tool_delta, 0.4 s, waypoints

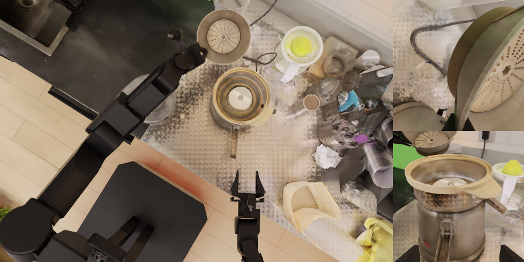R 166 1121 -46, 4 13 99, 100 0 -4, 59. L 26 1130 368, 58 64 50, 65 -73 20, 4. Camera 1392, 0 100 9, 100 0 0

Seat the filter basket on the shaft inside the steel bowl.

R500500500500500500501 L454542436515463509496
